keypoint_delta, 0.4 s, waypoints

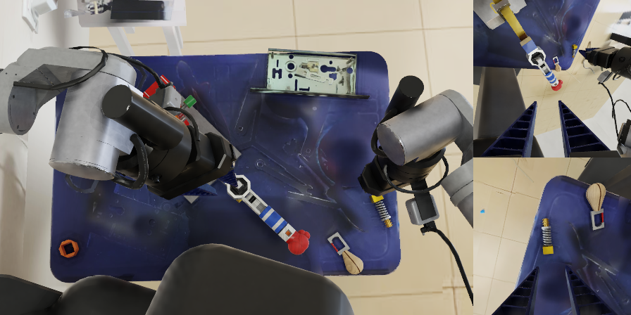R 269 1081 142, 4 97 -25, -93 -5 -35, 39. L -20 830 114, 44 89 -10, 86 -39 33, 32. Camera 1166, 0 98 18, 100 0 0

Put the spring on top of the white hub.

R495515501511496507520503507 L500500500496502498504498501
